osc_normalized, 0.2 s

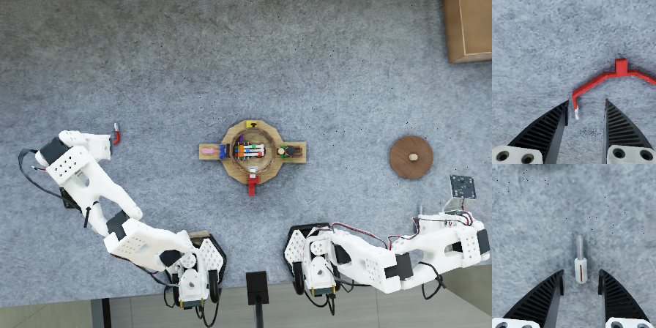R 16 -333 27, 0 0 -100, -17 -99 0, 23. L 214 262 60, 5 0 -100, 10 99 1, 24. Camera 156 -9 696, 1 1 -100, -10 -100 -1

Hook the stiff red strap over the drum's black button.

[0.000, 0.000, 0.000, 0.000, 0.000, 0.000, 0.60, -0.096, 0.143, -0.118, -0.014, 0.014, 0.262, 0.58]
